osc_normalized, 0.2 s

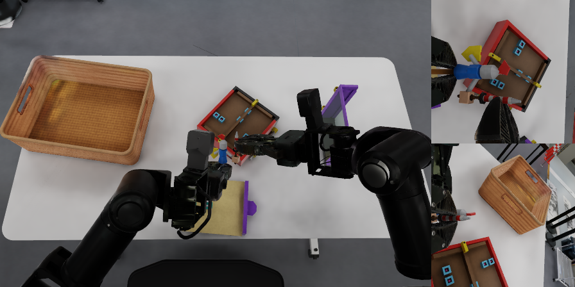R 444 -72 168, 30 76 -57, 63 -61 -48, 7. L 406 -31 101, 55 -29 -78, -23 -95 20, 9. Camera 146 -6 872, 39 -1 -92, 2 -100 2

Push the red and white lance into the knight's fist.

[0.003, -0.001, -0.002, 0.000, 0.000, 0.000, 1.00, -0.001, 0.004, -0.006, 0.000, 0.000, 0.000, 1.00]
